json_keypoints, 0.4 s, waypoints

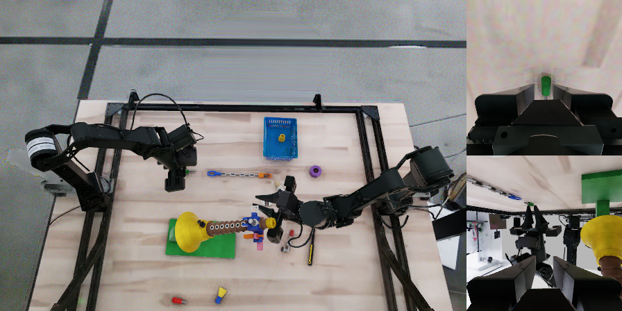R -18 -44 117, 33 91 -26, -94 35 0, 20. L 113 196 22, 3 -26 -96, 100 10 0, 22. Camera -296 25 1045, 42 0 -91, 1 -100 0
{"right": {"points": [-58.6, -152.3, 148.2, 0.4, -50.5, 117.1, -37.3, -36.6, 117.3]}, "left": {"points": [109.9, 227.6, 137.3, 134.0, 198.0, 21.6, 92.3, 194.0, 21.5]}}

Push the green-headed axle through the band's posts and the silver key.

{"right": {"points": [-58.6, -152.3, 148.3, 0.3, -50.5, 117.3, -37.3, -36.6, 117.4]}, "left": {"points": [109.9, 225.5, 130.4, 135.0, 196.5, 14.7, 92.0, 192.0, 14.5]}}
